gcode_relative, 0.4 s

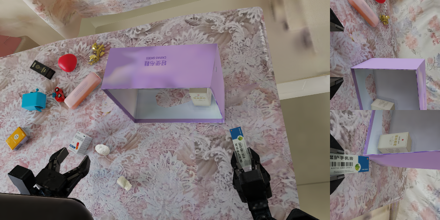R 286 -174 57, 86 25 -45, 29 -96 1, 31. L 253 270 170, 85 -23 -47, -26 -96 0, 70. Camera 155 -198 890, 29 28 -91, 8 -96 -27

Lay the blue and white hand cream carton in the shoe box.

T1 G91 G1 X4.6 Y46.6 Z1.4 A0.3 B-0.1 C8.9 S0.0
